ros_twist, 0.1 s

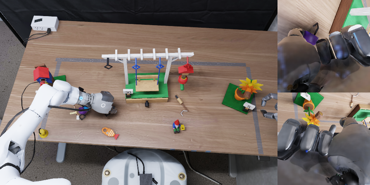R 398 -423 279, 12 51 -85, -95 30 4, 17, tips -44 -153 232, -40 -174 232, -20 -146 137, 1 -146 132, 19 -154 122. L 476 201 30, 49 -3 -87, -7 -100 -1, 36, tips -36 148 233, -36 196 235, -8 146 136, 12 148 130, 31 153 121. Camera 26 25 1133, 43 2 -90, 5 -100 0

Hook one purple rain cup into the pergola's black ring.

right_twist: {linear: {x: 0.000, y: 0.000, z: 0.000}, angular: {x: 0.00, y: 0.00, z: 0.00}}
right_gripper: {position: 0.018}
right_thumb: {thumb_x: 0.000, thumb_y: 0.000, thumb_z: 0.000}
right_index: {index_x: 0.000, index_y: 0.000, index_z: 0.000}
right_middle: {middle_x: 0.000, middle_y: 0.000, middle_z: 0.000}
right_ring: {ring_x: 0.000, ring_y: 0.000, ring_z: 0.000}
right_little: {little_x: 0.000, little_y: 0.000, little_z: 0.000}
left_twist: {linear: {x: 0.052, y: 0.006, z: 0.117}, angular: {x: 0.15, y: -0.65, z: 0.18}}
left_gripper: {position: 0.000}
left_thumb: {thumb_x: 0.000, thumb_y: 0.000, thumb_z: 0.000}
left_index: {index_x: 0.000, index_y: 0.000, index_z: 0.000}
left_middle: {middle_x: 0.000, middle_y: 0.000, middle_z: 0.000}
left_ring: {ring_x: 0.000, ring_y: 0.000, ring_z: 0.000}
left_little: {little_x: 0.000, little_y: 0.000, little_z: 0.000}
